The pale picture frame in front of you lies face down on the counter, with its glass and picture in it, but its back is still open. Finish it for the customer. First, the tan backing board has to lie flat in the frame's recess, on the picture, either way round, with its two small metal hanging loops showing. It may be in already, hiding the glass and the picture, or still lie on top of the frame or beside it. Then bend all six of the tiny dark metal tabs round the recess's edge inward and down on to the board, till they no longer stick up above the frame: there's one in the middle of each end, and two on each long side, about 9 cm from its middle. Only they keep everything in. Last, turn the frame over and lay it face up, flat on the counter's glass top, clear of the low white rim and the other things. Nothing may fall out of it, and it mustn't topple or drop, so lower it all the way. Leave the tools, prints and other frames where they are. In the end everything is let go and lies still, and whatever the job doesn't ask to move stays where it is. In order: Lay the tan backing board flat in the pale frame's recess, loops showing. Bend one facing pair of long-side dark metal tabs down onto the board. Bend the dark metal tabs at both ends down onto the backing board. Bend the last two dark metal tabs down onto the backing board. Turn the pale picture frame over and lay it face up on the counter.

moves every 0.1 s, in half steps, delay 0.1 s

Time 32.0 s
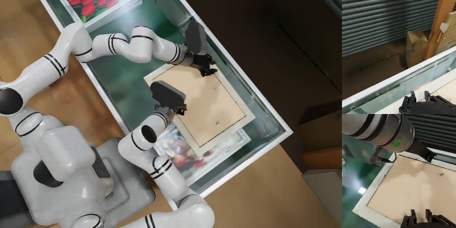C577 R509714314529580553587502450025e516659229 L543714344569571510513502401025e437674344

R460502523504488500500 L500498504
R463504519504488500500 L502498500
R463506519504488498500 L504496500498502494500
R463508517502488500500 L502500502
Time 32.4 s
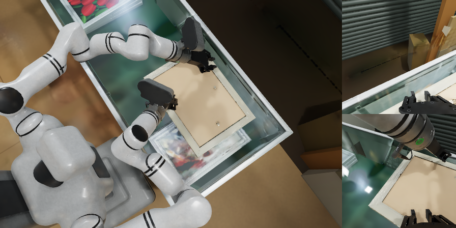C577 R502714318526578558591500458025e515660232 L543714348571569511514502401025e434676345

R467504516502490500500 L502500500
R473504514504492500500 L504496498498500496500
R475504512504492500500 L504496496
R475504512502492502500 L504498494
